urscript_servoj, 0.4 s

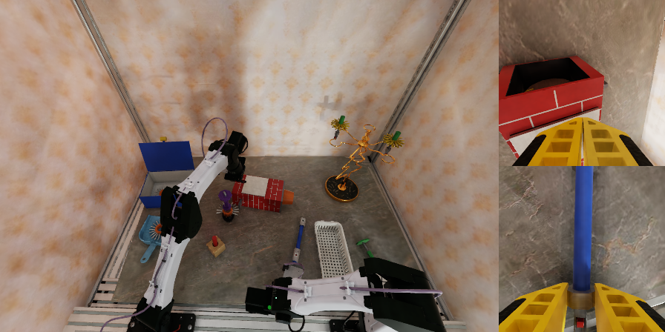R joints 81 97 49 -49 24 101, 101 -85 22, 39 -18 -90, -31 -95 5, 22. L joints -18 138 135 -64 0 -100, 517 96 130, 37 -14 -92, 90 -19 39, 0. Camera -86 24 823, 69 3 -72, 4 -100 -1
servoj([1.4186, 1.6937, 0.8528, -0.8520, 0.4251, 1.7574]) # right
rq_move(195) # right
servoj([-0.3207, 2.4076, 2.3551, -1.1182, -0.0062, -1.7371]) # left
rq_move(255) # left

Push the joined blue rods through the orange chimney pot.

servoj([1.2543, 1.3817, 0.8725, -1.0353, 0.4420, 1.4870]) # right
rq_move(233) # right
